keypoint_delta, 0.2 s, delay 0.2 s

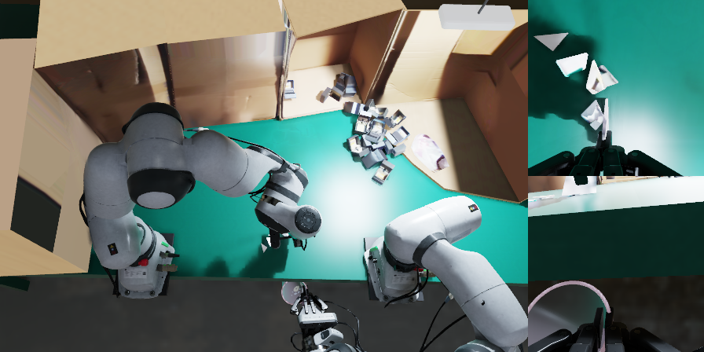R 163 1394 199, -10 37 93, 99 10 7, 7. L 118 1260 381, -2 97 23, -11 -23 97, 3. Camera 1284, 1 91 42, 100 -1 0

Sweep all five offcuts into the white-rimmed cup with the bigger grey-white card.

R500500500507501501493499500 L501505471498502495497500504
